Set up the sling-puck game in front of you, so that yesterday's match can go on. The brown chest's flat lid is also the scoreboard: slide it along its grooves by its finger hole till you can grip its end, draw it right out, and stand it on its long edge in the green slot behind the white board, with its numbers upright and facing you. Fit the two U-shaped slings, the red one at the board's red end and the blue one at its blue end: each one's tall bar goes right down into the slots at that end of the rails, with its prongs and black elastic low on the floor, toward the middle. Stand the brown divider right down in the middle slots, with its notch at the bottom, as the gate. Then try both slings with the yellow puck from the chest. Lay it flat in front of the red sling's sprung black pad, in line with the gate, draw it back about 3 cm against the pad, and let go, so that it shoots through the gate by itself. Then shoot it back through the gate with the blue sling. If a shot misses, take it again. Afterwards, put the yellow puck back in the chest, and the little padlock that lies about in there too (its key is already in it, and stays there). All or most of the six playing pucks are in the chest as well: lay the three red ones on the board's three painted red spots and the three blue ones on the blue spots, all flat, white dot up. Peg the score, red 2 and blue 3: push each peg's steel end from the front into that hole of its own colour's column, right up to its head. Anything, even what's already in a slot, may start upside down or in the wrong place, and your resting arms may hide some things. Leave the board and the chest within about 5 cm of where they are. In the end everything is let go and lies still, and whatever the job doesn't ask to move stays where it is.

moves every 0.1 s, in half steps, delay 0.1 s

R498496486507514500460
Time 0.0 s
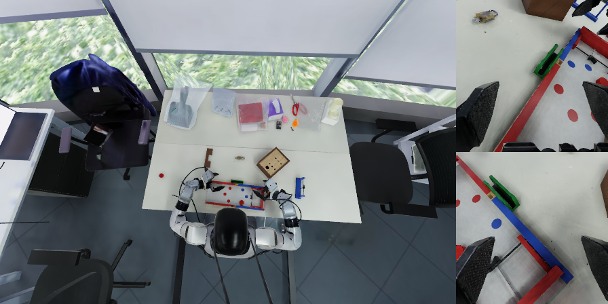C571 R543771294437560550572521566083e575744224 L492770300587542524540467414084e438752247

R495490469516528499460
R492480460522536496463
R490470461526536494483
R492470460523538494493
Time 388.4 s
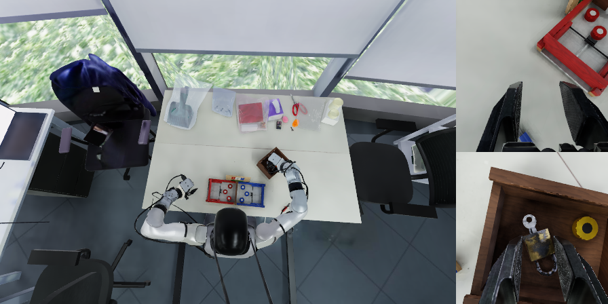C571 R561767325463584539563491578029e575714262 L456763292556571542561499421037e430692244

R494500513508498503490
R495496511508498503490
R494496513508498503490
R492498511508498503490
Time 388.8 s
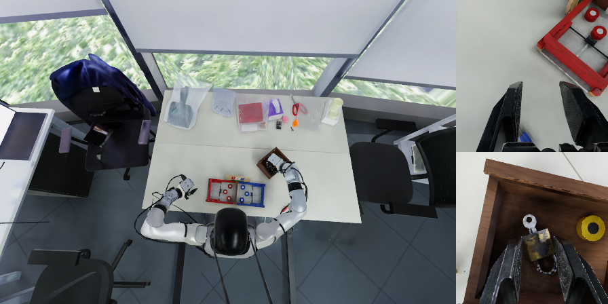C571 R561770325463584539563491577029e575716263 L456763292556571542561499421037e430692244

R494500513508498503490
R494494513508498503490
R493492510508498503490
R493492507506498502490
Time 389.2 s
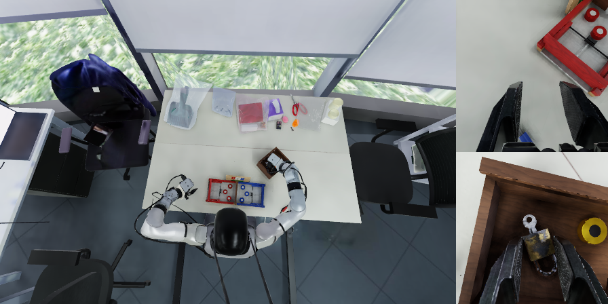C571 R561771326463584540562491578029e574716263 L456763292556571542561499421037e430692244

R494492508506498502490
R495492507
R493492507
R493492507505498503514
R494492508505500503510
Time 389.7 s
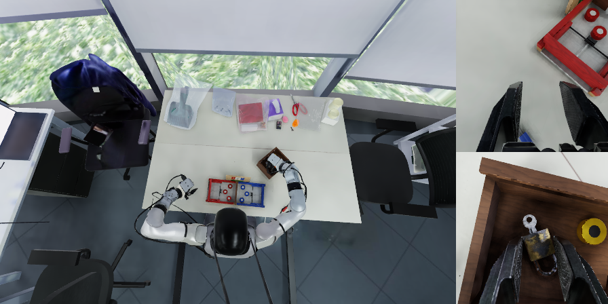C571 R561771326463583541562490577034e574716263 L456763292556571542561499421037e430692244

R493492507505498503508
R492492504
R492492504
R492492504
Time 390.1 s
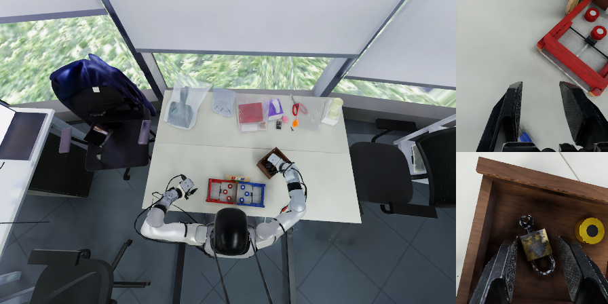C571 R562771326463583541562489577038e574717263 L456763292556571542561499421037e430692244

R492492504
R491492506
R492492504
R494492505
R494492505
R494492505
R494492505
R494492505
R494492505
R494492505
R494492505
R494492505
R494492505
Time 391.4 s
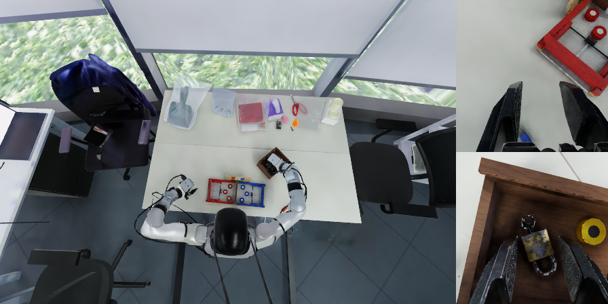C571 R561771326462583541562490578038e574717263 L456763292556571542561499421037e430692244

R495494507
R498494503
R498496503
R500494503
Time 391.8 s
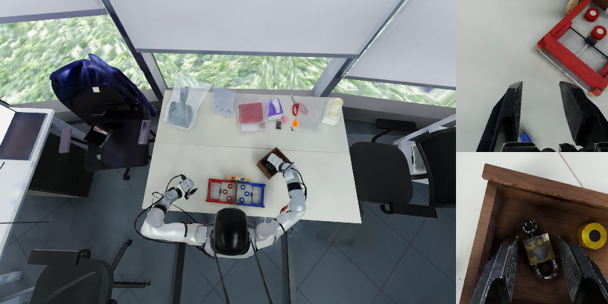C571 R560771326461583541562490578038e574717263 L456763292556571542561499421037e429693245

R502494504
R502494504
R502496504
R500496503
R502494504
R500496503
R500494503
R500494503
R503478502 L512506511492498497494
R505462503 L524512522483496493494
R502440504 L529514525480494493495
R500430503 L528510522482494495500
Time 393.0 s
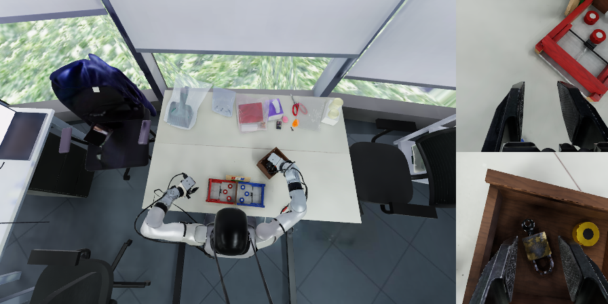C571 R561766326461582541562490578038e575715262 L459765294558573537562490423032e427698244

R501434488501496513500 L525504517486494495500e469566488
R500448473499490526500 L522500518491494496500
R501462464501488537500 L522508513485490497500
R499470463505488542500 L525518510478484497500
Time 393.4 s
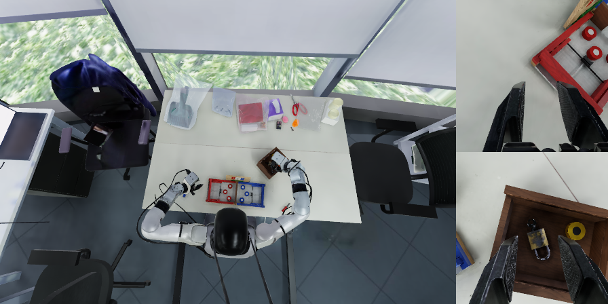C571 R561757322451578538559498581038e577712259 L465766297560572535565481427031e423708243

R499476463509490543500 L510520500479472502500
R499474463513492544500 L493524483478464507500
R500476461518496544500 L482514477488468506500
R503480461521500544500 L482496485499474504500
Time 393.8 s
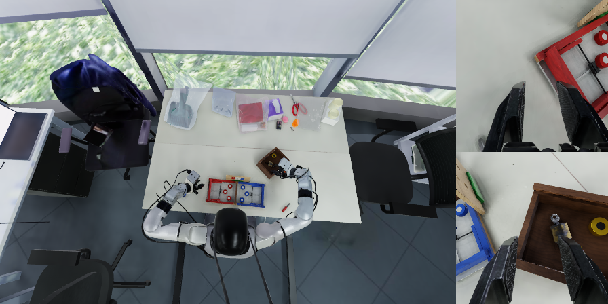C571 R562757314432563537554510583038e580714253 L463771296551578536579475444031e423711244

R500482458526506543500 L485488494505484503500
R502484455528510540500 L499476509513490499500e531420519
R503488453533514533500 L490480503513486499500
R505492457536518528500 L465504473501478506500
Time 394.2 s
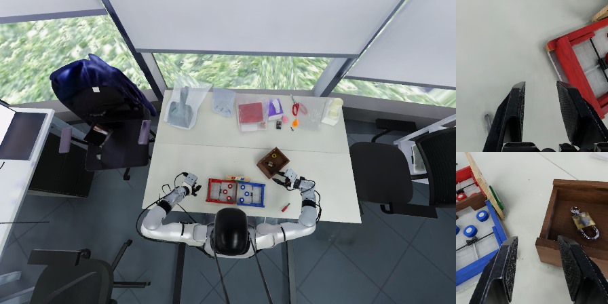C571 R563759303422542546556514582038e583717244 L459769295543579543584481450031e427698244

R506500463536518518500 L446512455496474512500
R510504468535518510500 L440512450495472514500
R510506475528516505500 L445514449494474513500
R506504485515510503500 L447524440490478515500
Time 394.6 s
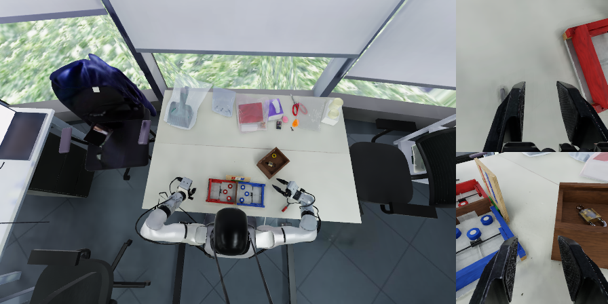C571 R563761296424526559562505578038e584719239 L451768290531581550592488462031e429692241

R505498496507506500500 L448528434486482517500
R507498500e501504488 L454534441481484516500
R508500499e501504488 L467542443476490510500
R507498500 L481536455479494505500e499506492
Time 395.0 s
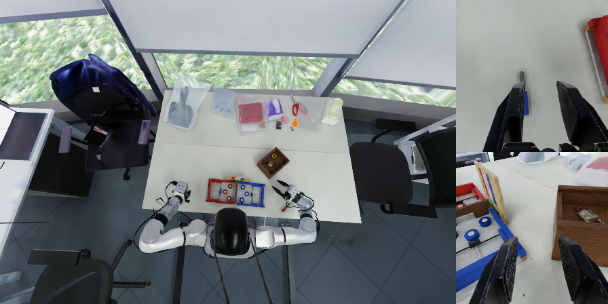C571 R563761295425523562564503577038e584721237 L444771284520585549596494471031e427695232

R505496503 L494510484493500503500e499506492
R506502499 L497506490
R504504498 L496508488
R504504498 L499504494
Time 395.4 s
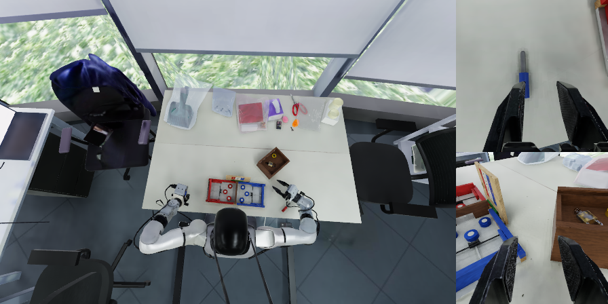C571 R563760296425523562564502577038e584721236 L443772282520586547596493472031e427696232

R504504498 L499502494
R504502498 L501502496
R504502498
R504504498
R504502498
R504502498
R504502498
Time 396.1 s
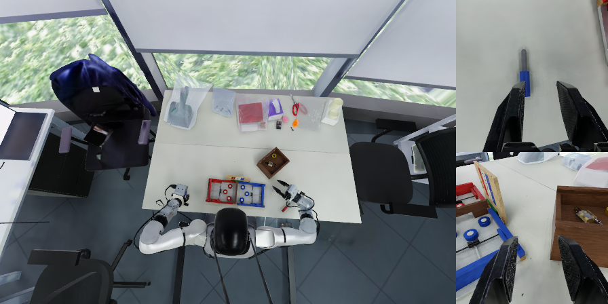C571 R564760296425523562564502577038e584721236 L443772282519586546596494472031e427696232

R504502498
R504502498
R504502498
R504502498
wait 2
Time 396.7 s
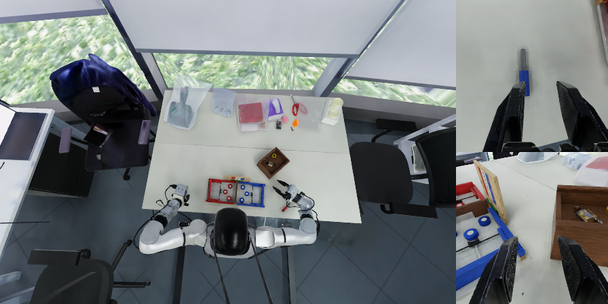C571 R564761296425523562564502577038e584721236 L443772282519587546596494471031e427696232

hold
L488516496506496502500
L479528492509494504500
L485526494509496501500
L488524499509496501500
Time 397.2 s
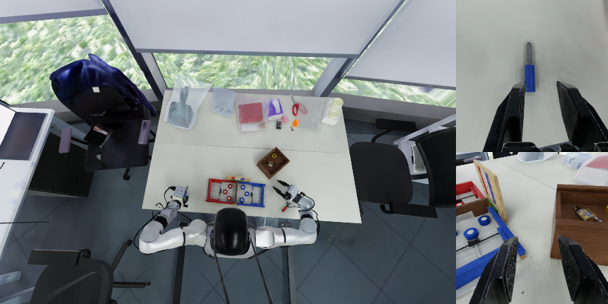C571 R564760296425523562564502577038e584721236 L440775281516585549596497474031e427696232

L491526499509496501500
L491528499507496500500
L496524502
L501520506
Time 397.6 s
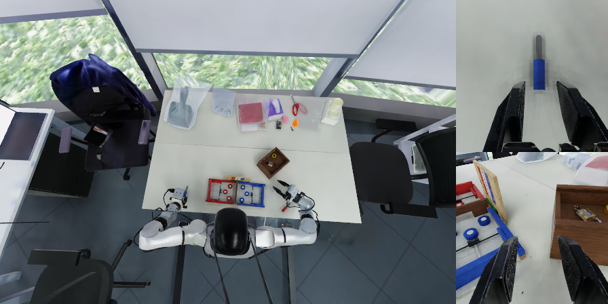C571 R564760296425523562564502577038e584721236 L438779280514583553597499476031e425699235

L504518508503500500500
L504512505
L507512505
L507514507
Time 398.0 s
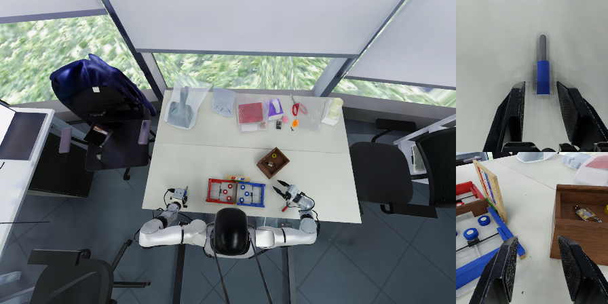C571 R564760296425523562564502577038e584721236 L438781282513583555597500477031e424701237

L507516507
L505510503
L506506502
L507504500
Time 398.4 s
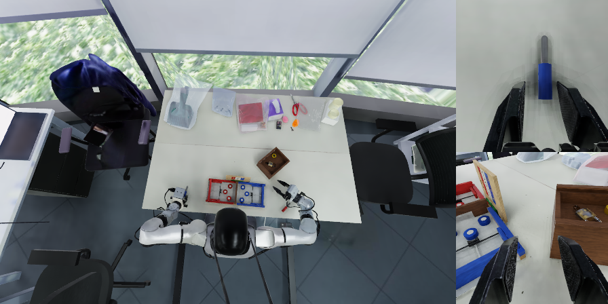C571 R564760296425523562564502577038e584721236 L438783282512583555597501477031e424702238

L507504500
L507504500
L507504500
L507504500
L504502501
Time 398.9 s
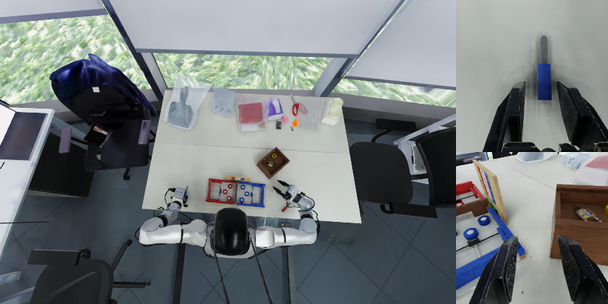C571 R564760296425523562564502577038e584721236 L438783282513583555597500476031e424702238

hold
hold
L503500500498500499469
L503500500498500499469
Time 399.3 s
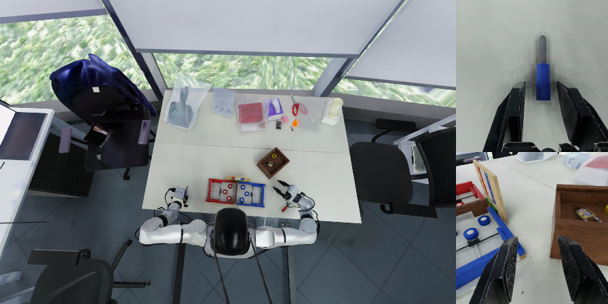C571 R564760296425523562564502577038e584721236 L439783282513583554597500476018e424702238

L502500501500500500482
L502500501500500500488
L502500501500500500488
L502500501500502500488
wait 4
L502482501
L502464501
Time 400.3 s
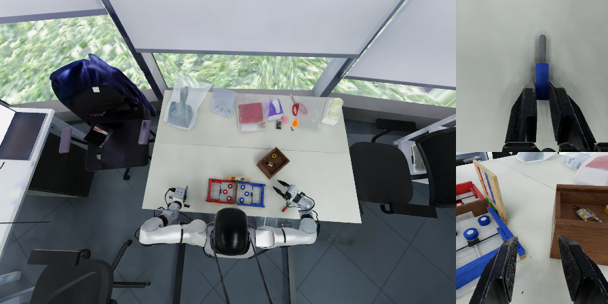C571 R564760296425523562564502577038e584721236 L438783282513583554597500476013e424701237

L520454509500510500490
L543456518498520499490
L565464526497534500490
L570466529497540505490
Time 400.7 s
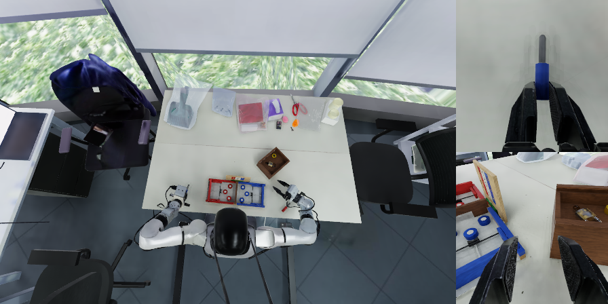C571 R564760296425523562564502577038e584721236 L445775286519584551593501463013e425699235

L553478522498530503490
L553478522498528503490
L559476527498532503490
L550478523498528503490
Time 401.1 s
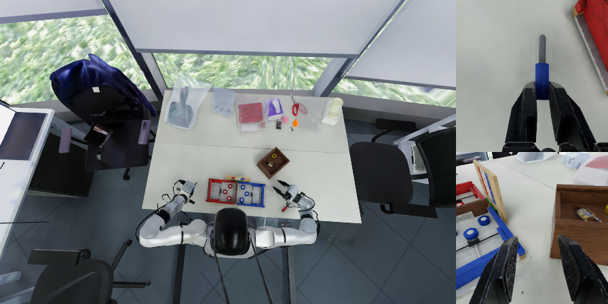C571 R564760296425523562564502577038e584721236 L454772289526585546585502448013e424701238

L549476520499526502490
L557474523499528502490
L554476524500526500490
L556480515501520496490
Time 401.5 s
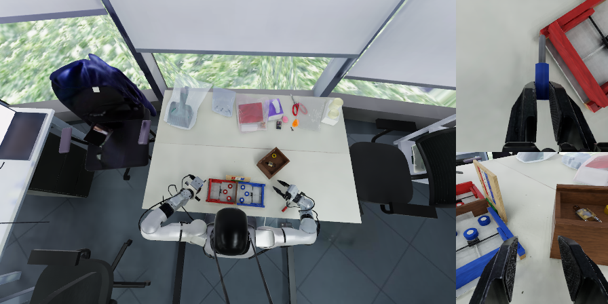C571 R564760296425523562564502577038e584721236 L464768292534586539574501433013e424704245

L566482507501516488490
L584480505501518481490
L557484503502510487490
L557486499503508482490
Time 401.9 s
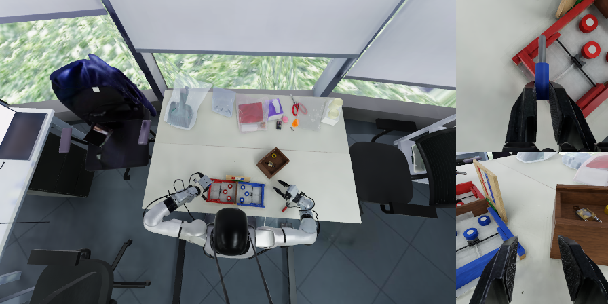C571 R564760296425523562564502577038e584721236 L475767292543584533568494426013e424708251

L568486497503506478490
L589484494501508471490
L561486496502506480490
L558488494501504481490
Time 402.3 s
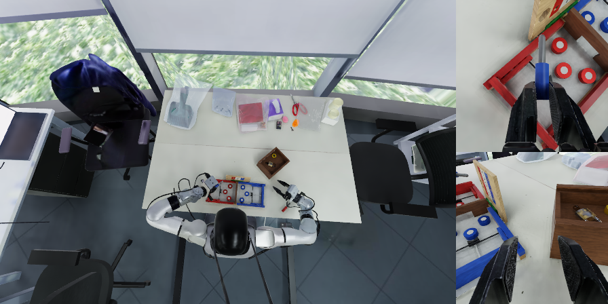C571 R564760296425523562564502577038e584721236 L487766291555578531563486424013e426711256

L568488494502506477490
L588486489501508471490
L557488496502504480490
L559486495502504480490
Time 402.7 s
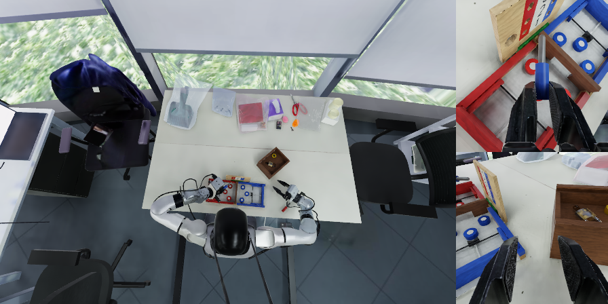C571 R564760296425523562564502577038e584721236 L498765289565570528558478421013e428716261

L568486494501504478490
L587486490501508471490e529556535
L554488499501502481490e519542518
L551482504503500478490
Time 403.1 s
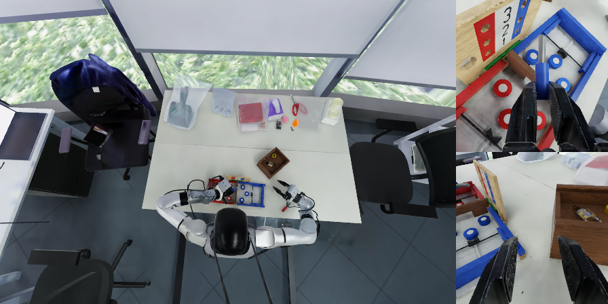C571 R564760296425523562564502577038e584721236 L510765285575562523551467421013e432723266

L550478506505498479490
L557482499500500476490
L547482503502498480490
L532486503494492477490
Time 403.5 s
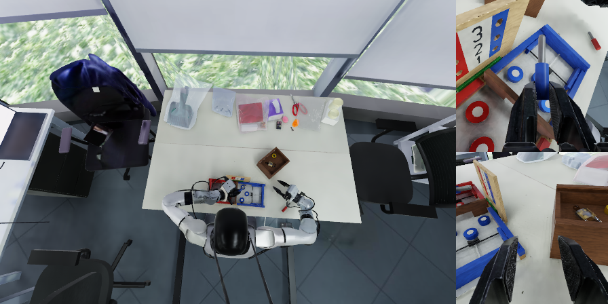C571 R564760296425523562564502577038e584721236 L518764285581554523548461422013e435730267

L523486502488484472490
L512484504480478469490
L509478504480476469490
L504478505480474469490
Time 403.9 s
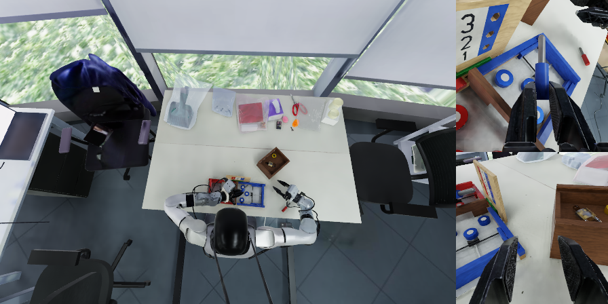C571 R564760296425523562564502577038e584721236 L520765285585545527551445433012e435735265

L504476505479474468490
L504476505479474468490
L504474505479476468490
L503476502479476468490
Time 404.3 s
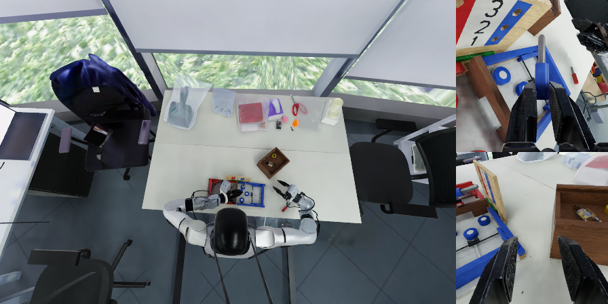C571 R564760296425523562564502577038e584721236 L519764285586537535551429452012e434740259

L502476501479476468490e501532464
L502476501477476469490e503534461
L502474504477476469490
L501474506480474469490
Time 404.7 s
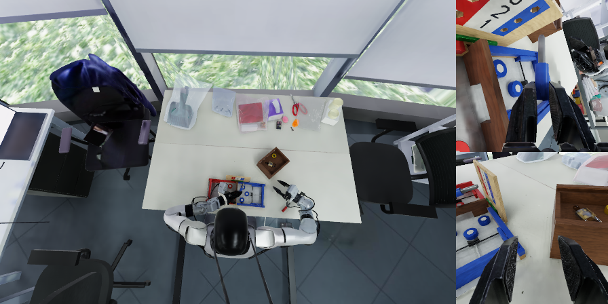C571 R564760296425523562564502577038e584721236 L519764285585530543544415472012e434745253

L499478504479474468490
L498478503477474469490
L499476502477474469490
L508478503484480474490
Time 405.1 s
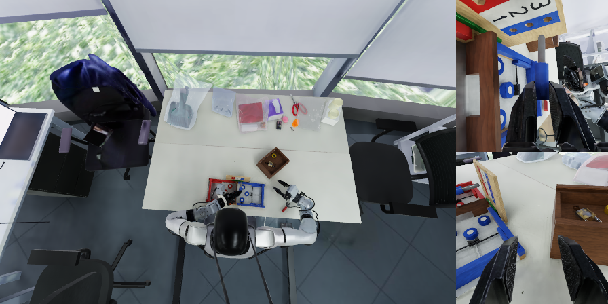C571 R564760296425523562564502577038e584721236 L518763285581524554531405495012e436750247

L514480505489486480490
L515484506494492488490
L509490501496496492490e515516486
L505492496e508510486
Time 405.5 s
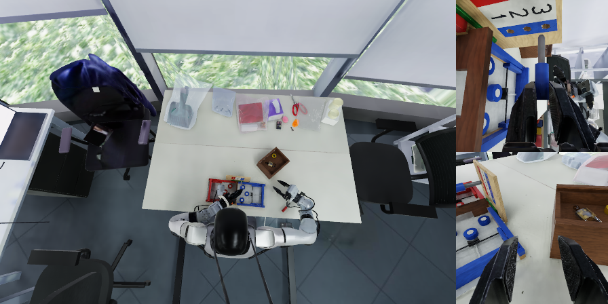C571 R564760296425523562564502577038e584721236 L520762286579522557526403501012e438753245

L504488498
L504484501
L504484498
L504484498
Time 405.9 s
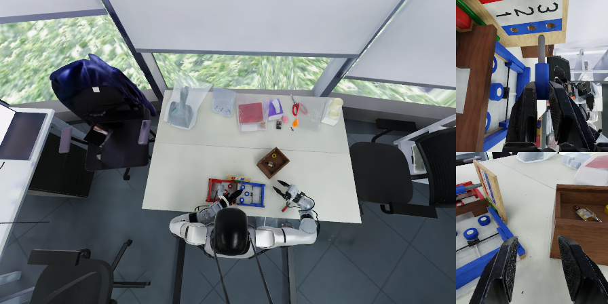C571 R564760296425523562564502577038e584721236 L520762287579522557526403501012e439753244

L504484498
L504484498
L504484498
L504486498
L505486496
L504486498
L504486498
L505486496
L504488498
L504488498
L504488498
L504488498
L504488498
L504488498
L504488498
L504488498
L504490498
L503494500
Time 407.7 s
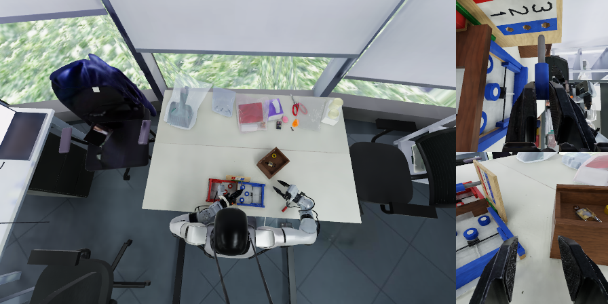C571 R564760296425523562564502577038e584721236 L520761286579521557525403501013e439753244

hold
hold
hold
L502498504503500500490
L503498507503502500490
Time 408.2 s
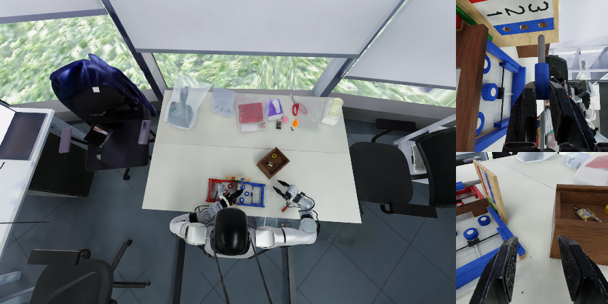C571 R564760296425523562564502577038e584721236 L520760286580520557524403500013e439753244

L503498507
hold
hold
hold
